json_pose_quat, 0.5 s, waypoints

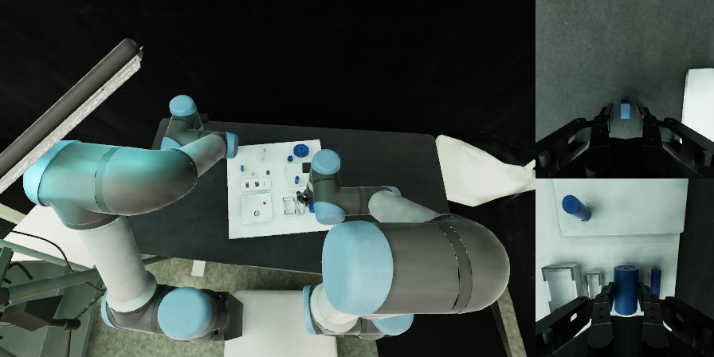R 357 -121 38, 0 0 -100, 4 -100 0, 30. L 569 294 37, 0 0 -100, 3 -100 0, 30. Camera -37 35 1001, 46 1 -89, -2 -100 -2
{"right": {"position": [0.357, -0.121, 0.038], "rotation": [0.002, 1.000, 0.021, -0.002], "gripper": 0.030}, "left": {"position": [0.569, 0.294, 0.037], "rotation": [0.002, 1.000, 0.014, -0.001], "gripper": 0.030}}

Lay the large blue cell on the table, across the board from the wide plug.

{"right": {"position": [0.358, -0.121, 0.065], "gripper": 0.000}, "left": {"position": [0.569, 0.294, 0.065]}}
